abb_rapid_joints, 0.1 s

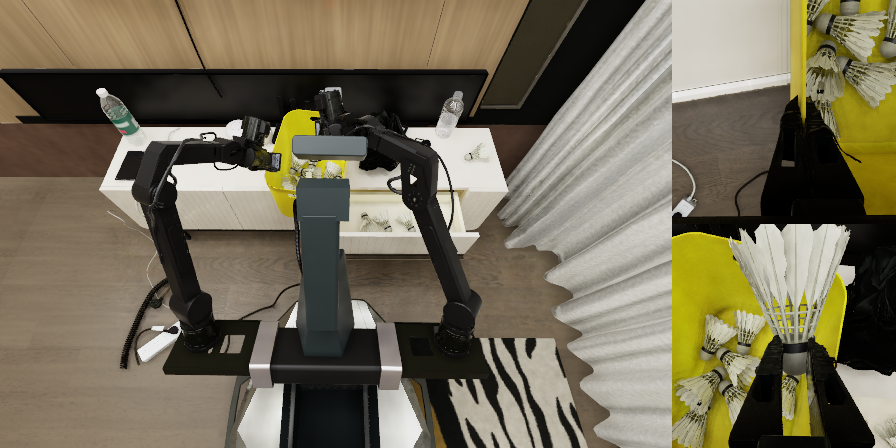R joints 55 120 -134 31 -53 13, 497 -10 274, 82 5 -58, 6 -100 0, 17. L joints -29 91 -75 13 18 -8, 431 183 180, 56 -13 -82, -15 -99 5, 3. Camera -198 -29 950, 48 1 -88, 2 -100 0
T_ROB_R: MoveAbsJ [55.4,119.8,-134.0,30.6,-53.1,12.7], vmax, fine, tool0;
T_ROB_R: g_MoveTo 17.1;
T_ROB_L: MoveAbsJ [-29.0,90.5,-74.6,12.7,18.3,-8.3], vmax, fine, tool0;
T_ROB_L: g_MoveTo 3.0;

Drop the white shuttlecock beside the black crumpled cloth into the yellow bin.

T_ROB_R: MoveAbsJ [55.3,119.7,-134.0,30.7,-53.1,12.7], vmax, fine, tool0;
T_ROB_R: g_MoveTo 0.0;
T_ROB_L: g_MoveTo 0.0;
